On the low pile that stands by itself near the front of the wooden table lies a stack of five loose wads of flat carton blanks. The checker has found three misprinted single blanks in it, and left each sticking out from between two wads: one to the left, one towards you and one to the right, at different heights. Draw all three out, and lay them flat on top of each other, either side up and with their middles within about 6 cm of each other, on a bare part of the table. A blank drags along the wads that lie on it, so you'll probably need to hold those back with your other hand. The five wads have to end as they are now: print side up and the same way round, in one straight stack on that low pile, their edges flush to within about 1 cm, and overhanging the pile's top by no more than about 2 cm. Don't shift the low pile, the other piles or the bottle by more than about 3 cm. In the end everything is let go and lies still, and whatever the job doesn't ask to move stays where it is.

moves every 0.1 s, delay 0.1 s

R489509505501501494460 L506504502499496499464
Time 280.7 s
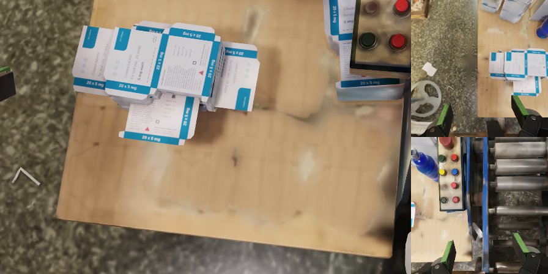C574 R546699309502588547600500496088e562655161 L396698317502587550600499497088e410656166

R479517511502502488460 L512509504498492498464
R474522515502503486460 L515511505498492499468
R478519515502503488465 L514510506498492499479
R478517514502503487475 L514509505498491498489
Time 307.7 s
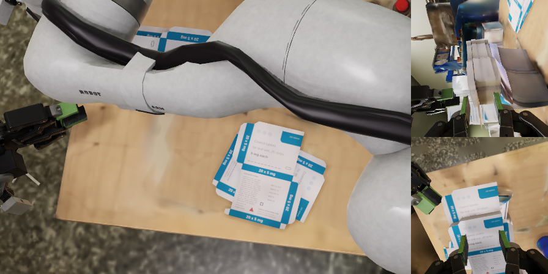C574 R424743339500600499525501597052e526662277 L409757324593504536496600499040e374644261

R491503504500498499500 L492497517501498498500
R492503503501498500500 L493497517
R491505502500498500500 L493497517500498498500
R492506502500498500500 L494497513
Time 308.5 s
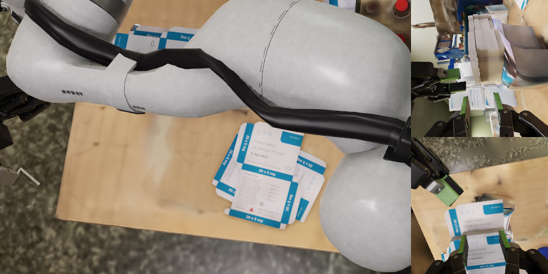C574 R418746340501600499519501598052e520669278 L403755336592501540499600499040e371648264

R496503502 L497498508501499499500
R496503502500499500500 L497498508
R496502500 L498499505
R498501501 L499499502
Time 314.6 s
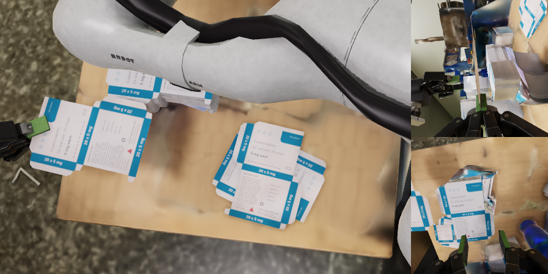C574 R445726345501600499518501598052e539649270 L407744312594504533496600499002e382637250

R517489502 L525505493
R505497498 L522508495
R498502498 L527511494500501500498
R498500501 L536515493499501501498
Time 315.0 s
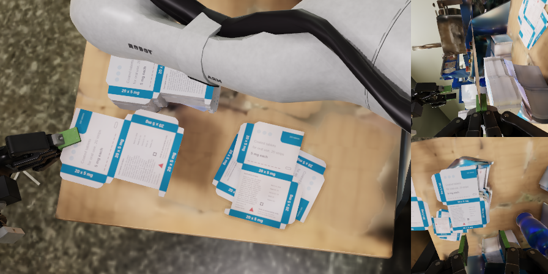C574 R450723345501600499518501598052e542646268 L416746309595505531496600499002e385635250

R498499501 L524510497
R498500501 L522509497
L527511496500501501498
L536517495
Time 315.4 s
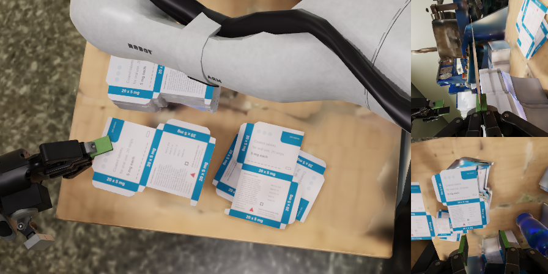C574 R450723345500600499518501598052e542646268 L429752306595507530494600498002e387636252

L524512498
L521511498500500500498
L526513497499501501498
L536518496499501502498
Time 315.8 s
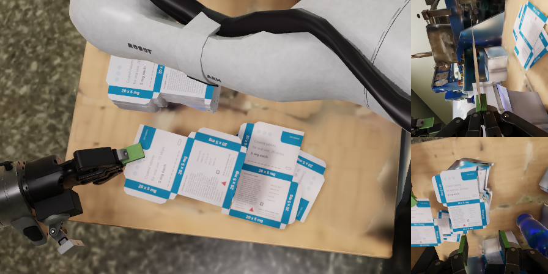C574 R450723345500600499518501598052e542647268 L439758304595508529492600498002e388637256

L525513498
L521513500499500502498
L524516501499500504498
L534521501498501505498
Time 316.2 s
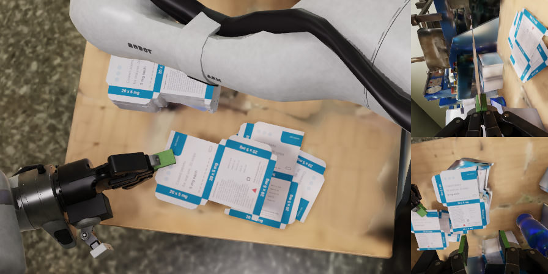C574 R450723345500600499518501598052e542647268 L449764303595513528487599497002e390638261

L524514501498500503498
L518516505498499505498
L518520507498499508498
L525522506497500508498
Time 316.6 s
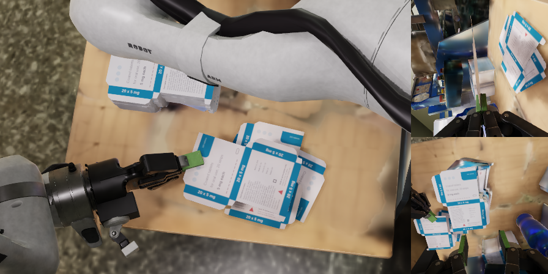C574 R450723345500600499518501598052e542647268 L458772304593523527478597494002e394639265

L520517506498500506498
L509510504499499503498
L507508503
L508509502499500501498
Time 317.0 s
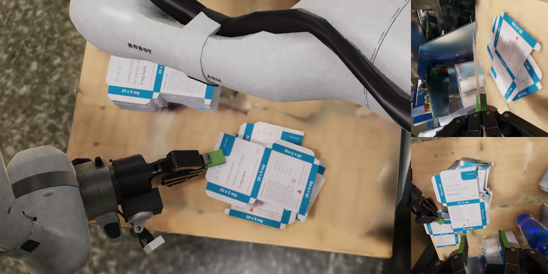C574 R450723345500600499518501598052e542647268 L463777305592529527472596492002e397641268

L509511503
L508508503
L506506502
L505506501
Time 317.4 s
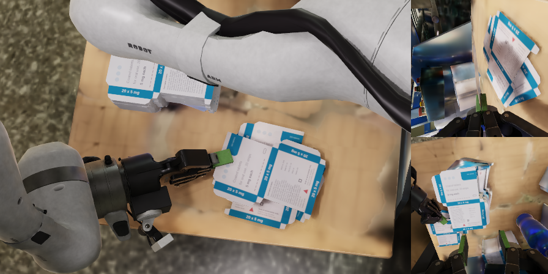C574 R450723345500600499518501598052e542647268 L466781306592530527471595491002e397643272

L506506502500500501498
L506506502
L505504502
L503501501
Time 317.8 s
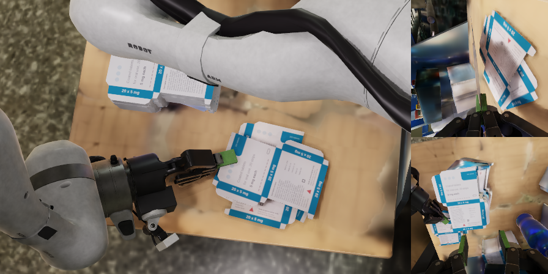C574 R450723345500600499518501598052e542647268 L467783307591531526470595492002e397644274

hold
hold
hold
hold
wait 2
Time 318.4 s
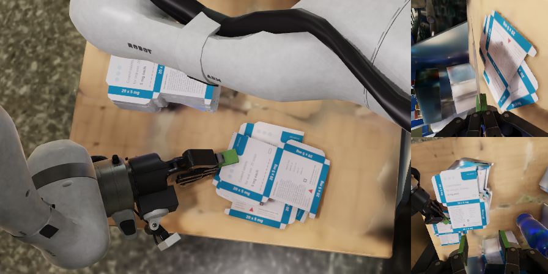C574 R450723345500600499518501598052e542647268 L467783307591531527470595492002e397645275

hold
hold
R498505494501508501500 L500500500500500500528
R496511487502516501500 L499500500500500500528
R495515482503518502500 L494500498500500500525
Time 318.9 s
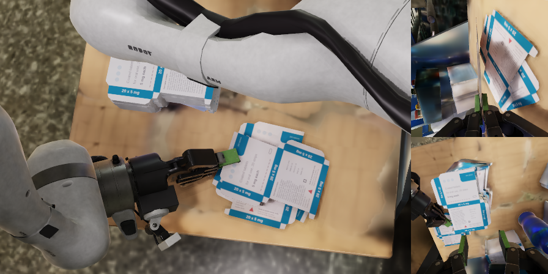C574 R449725343500600500530500595052e542646267 L467783307591531527470595491015e397645274

R495513483502518502500 L489500496500500500515
R496512486502517502500 L477498492500500500505
R496512487502515502500 L469495489
R497509490502511501500 L473494491
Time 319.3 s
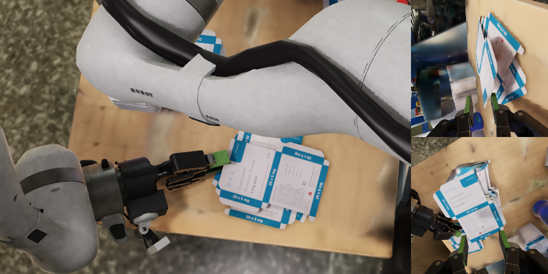C574 R446730338498600503551499586052e542643263 L461783305591531527470595491030e395644272

R499507491501510501500 L484482493500500500522
R498508491501512502500 L492471494500501500522
R497510490501512502500 L491466492499501500518
R497511487502514501500 L494481495499500500509
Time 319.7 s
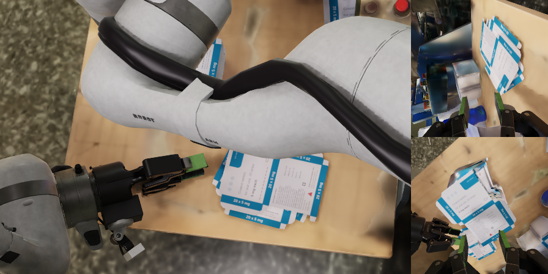C574 R445734333497600505566498575052e541641259 L454773302591531527470595491052e397638262

R496511486502517502500 L498497498
R496514484503518502500 L501503500
R497514485503518502500
R496514486502518502500
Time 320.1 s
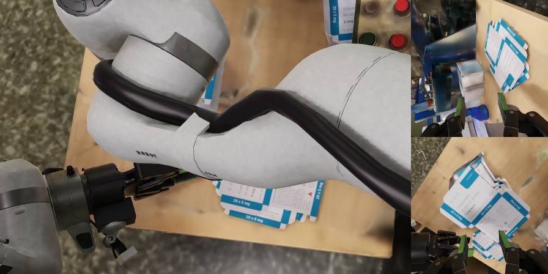C574 R443738328496600508582499558052e540640256 L454772301591531527470595491052e399635257

R496513486502518502500
R499508492502510501500
R499506492502509500500
R499506493501512501500
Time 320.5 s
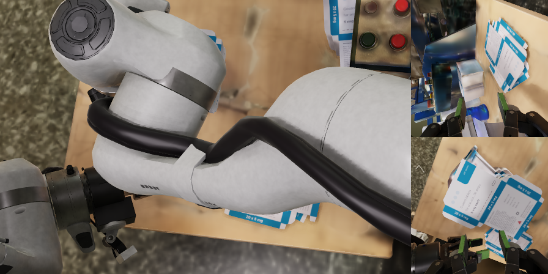C574 R441743323496599512593499537052e539639254 L454772301591531527470595491052e399635257

R498509490501511501500
R499505495501505501500
R501504498501504500500
R500503496501506501500
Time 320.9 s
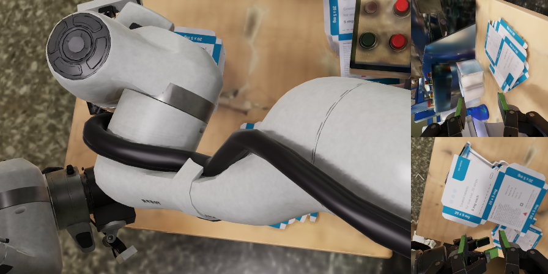C574 R440745320497599513596500527052e538639254 L454772301591531527470595491052e399635257

R499505494501507501500
R500505495501506501500
R501505496501506500500
R500504495501506500500
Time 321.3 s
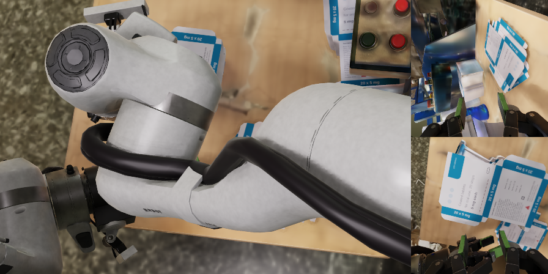C574 R440748318497599514599500517052e537639253 L454772301591531527470595491052e399635257

R500502497501503500500
hold
R502500501
hold
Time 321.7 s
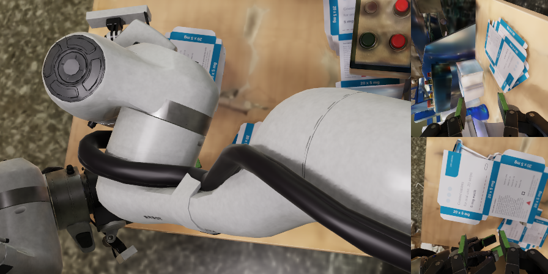C574 R439748317498599515599500514052e537639253 L454772301591531527470595491052e399635257

hold
hold
hold
hold
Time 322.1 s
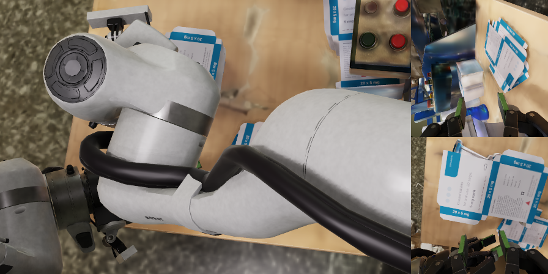C574 R440748317498599515599500514052e537639253 L454772301591531527470595491052e399635257

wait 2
R500515500501500501500
R499530501
R499535501
R498532503502500500500
R499530503503500500500
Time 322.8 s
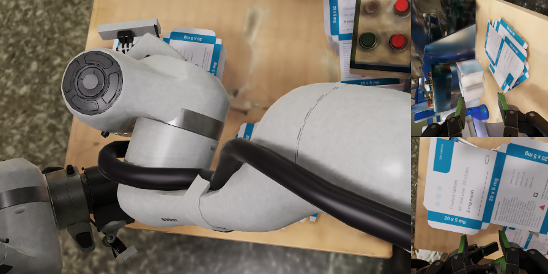C574 R440760318497599516599501515052e535642257 L454772301591531527470595491052e399635257

R498530500
R499517505
R500501510
R500496509
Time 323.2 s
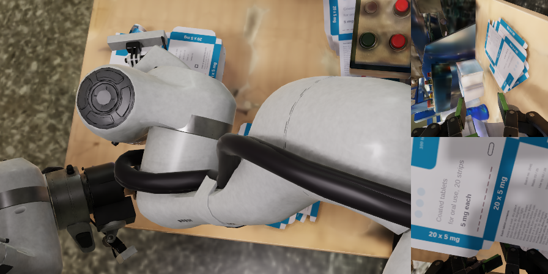C574 R440767319496598518599501515052e533645261 L454772301591531527470595491052e399635257

R501501507
R501502506
R500501505
R499501502
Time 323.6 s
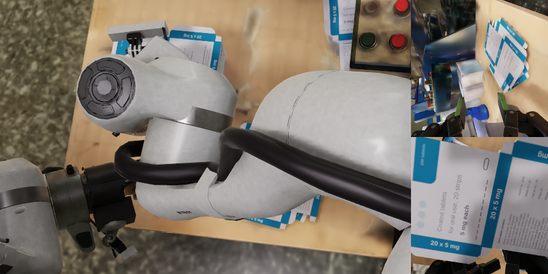C574 R440767321497598518599501515052e533645261 L454772301591531527470595491052e399635257

hold
R498501496
R497501491
R498479491
R499456495
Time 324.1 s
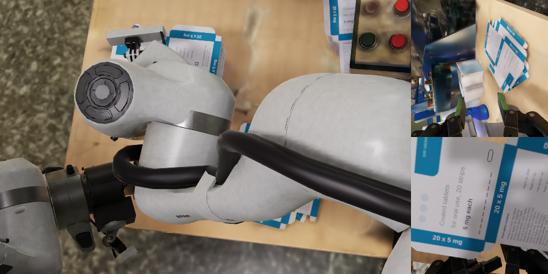C574 R439766318496598517599501515052e534643259 L454772301591531527470595491052e399635257

R503442501
R502448501
R506461516496500499500
R510466530493500498500
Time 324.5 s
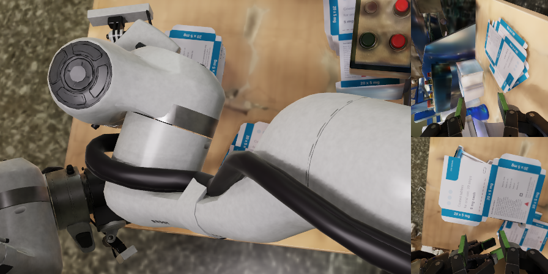C574 R440745319497598518599501515052e538638252 L454772301591531527470595491052e399635257

R513470540491500498500
R510473541490500499500
R511475540490500498500
R511474541491500498500
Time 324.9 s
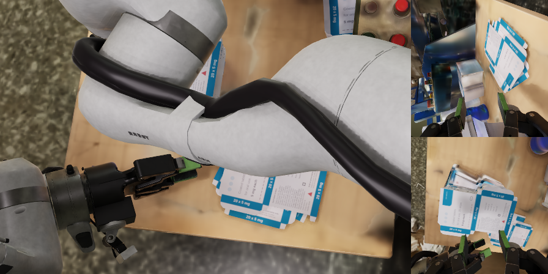C574 R447731337499600504599501514052e539642259 L454772301591531527470595491052e399635257

R505485524494500499500
R500496506
R498503495
hold
